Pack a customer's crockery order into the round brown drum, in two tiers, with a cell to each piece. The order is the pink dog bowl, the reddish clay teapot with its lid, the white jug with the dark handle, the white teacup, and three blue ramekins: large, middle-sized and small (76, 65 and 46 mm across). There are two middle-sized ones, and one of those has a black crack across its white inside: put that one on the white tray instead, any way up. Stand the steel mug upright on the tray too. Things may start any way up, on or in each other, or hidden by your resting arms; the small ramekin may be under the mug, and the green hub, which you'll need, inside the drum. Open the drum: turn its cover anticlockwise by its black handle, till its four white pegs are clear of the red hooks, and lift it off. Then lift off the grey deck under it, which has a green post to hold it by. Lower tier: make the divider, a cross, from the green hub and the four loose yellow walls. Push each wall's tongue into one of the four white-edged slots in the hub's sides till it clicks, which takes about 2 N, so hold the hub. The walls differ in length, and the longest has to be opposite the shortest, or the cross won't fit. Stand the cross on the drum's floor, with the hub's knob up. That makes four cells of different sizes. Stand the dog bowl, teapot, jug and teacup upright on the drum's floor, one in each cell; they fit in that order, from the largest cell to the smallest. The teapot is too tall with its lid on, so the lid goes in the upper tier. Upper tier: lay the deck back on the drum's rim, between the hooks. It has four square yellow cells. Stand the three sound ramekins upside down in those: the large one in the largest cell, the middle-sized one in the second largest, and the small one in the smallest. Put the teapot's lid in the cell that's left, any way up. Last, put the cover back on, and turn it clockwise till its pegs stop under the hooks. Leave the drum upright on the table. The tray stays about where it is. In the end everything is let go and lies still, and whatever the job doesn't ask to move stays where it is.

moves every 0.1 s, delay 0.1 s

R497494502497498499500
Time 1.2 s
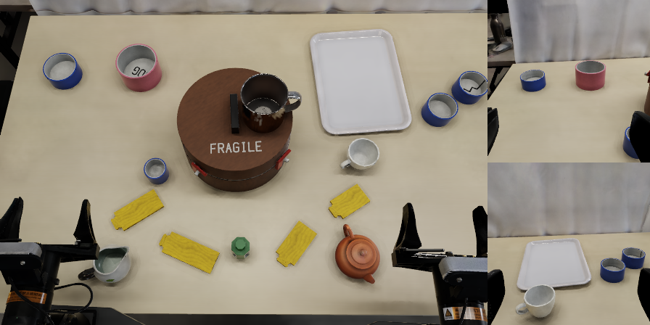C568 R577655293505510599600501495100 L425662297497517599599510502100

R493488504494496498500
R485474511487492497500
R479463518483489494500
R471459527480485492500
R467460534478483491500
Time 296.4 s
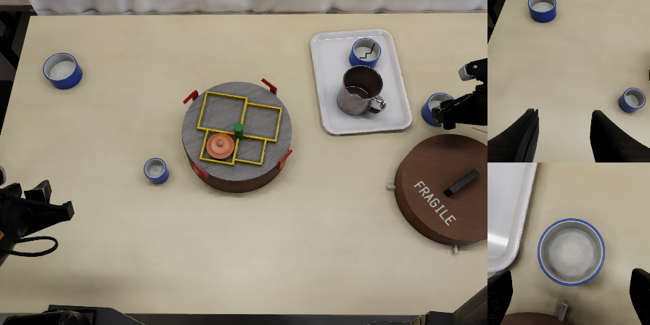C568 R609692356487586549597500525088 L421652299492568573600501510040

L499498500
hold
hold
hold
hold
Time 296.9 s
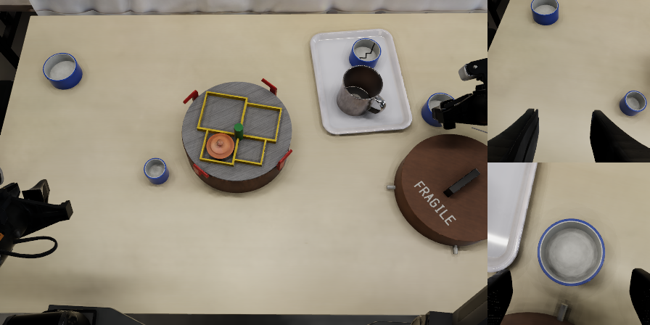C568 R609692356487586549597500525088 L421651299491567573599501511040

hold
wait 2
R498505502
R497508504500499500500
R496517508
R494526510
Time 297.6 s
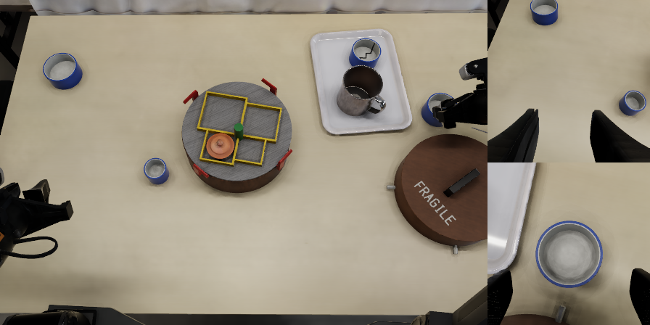C568 R609692356488586549597500525088 L421651299491567573599501511040

R493531513
R492530515
R493526515
R494522514
R494515511
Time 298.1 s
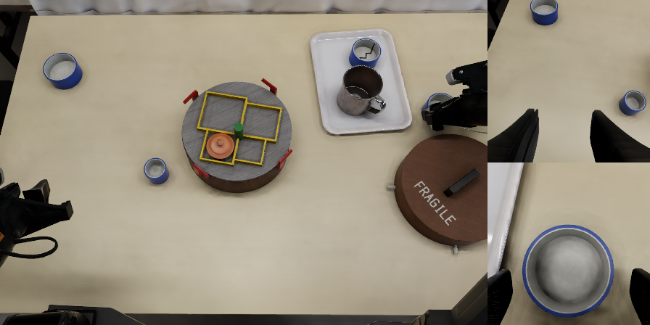C568 R608702360487586549597500525088 L421651299491567573599501511040

R495510508
R495506505
R496504504
R496504503
R496503502
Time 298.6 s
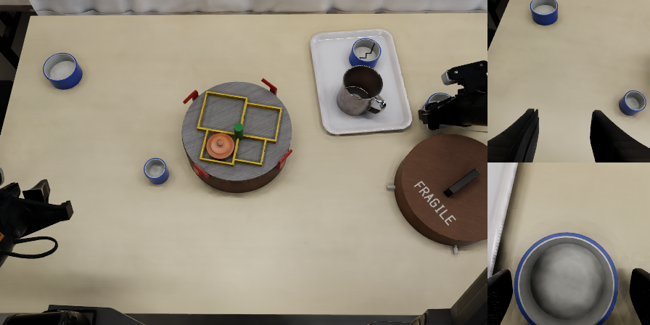C568 R608705362488586549597500525088 L421651299491567573599501511040

R496503502
R496503502
R496503502
R498502501
hold
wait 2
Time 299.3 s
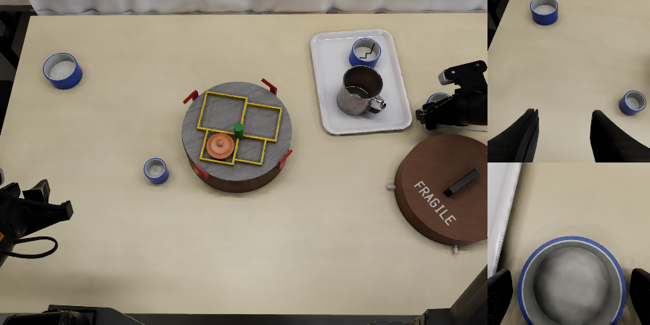C568 R607706363487586549597500526088 L421651299491567573599501511040

R500500500500500500466
R500500500500500500466
R500500500500500500480
R500500500500500500491
R500500500500500500491
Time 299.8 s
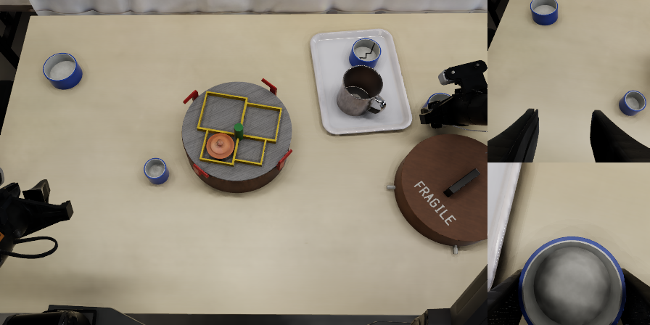C568 R607706363487586549597500526065 L421651299491567573599501511040

R500500500500500500491
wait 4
R500494500
R500489500
R498478498500498498490
R494469495500496495490
R486463488503489487490
R479463481504483481490
R474465475506478475490
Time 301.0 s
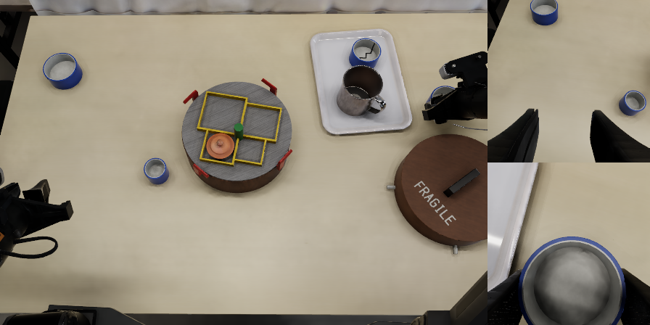C568 R605697361491586550594491532065 L421651299491567573599501511040

R474466475508476471490
R475463479511475470490
R475460482514475470490
R475457486516474470490
R474455488517474471490
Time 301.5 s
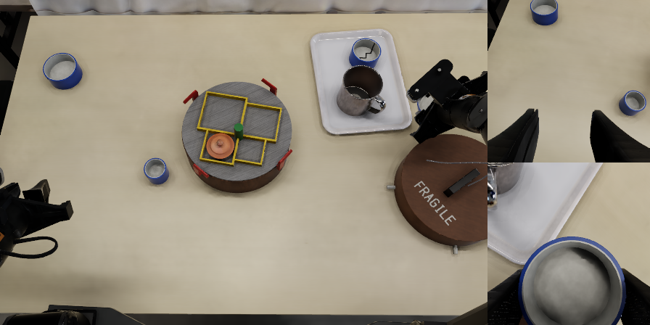C568 R593682353504580560569454556065 L421651299491567573599501511040

R471454489518474472490
R469453489520475473490
R466453489521475474490
R464452489522475474490
R460452487522474475490
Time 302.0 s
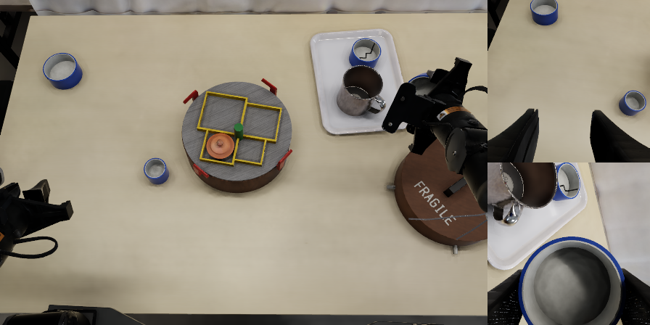C568 R580664349505560580523422558065 L421651299491567573599501511040

R458453485523474476490
R454456482524474477490
R452458480524474478490
R448462476524473478490 L508502502498503497500
R446465472524472479490 L517504503496505493500
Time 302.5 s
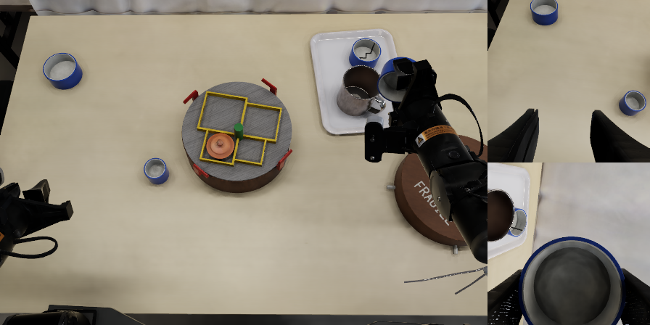C568 R562646344488534593478408531065 L421651299491567573599501511040

R444472467524471480490 L541507506491510483540
R442477463524471480490 L561512507486514474540
R441485457523470481490 L578511503482517468535
R440490453522469482490 L585508499479518465516
R442498448520468484490 L589501494478518464506
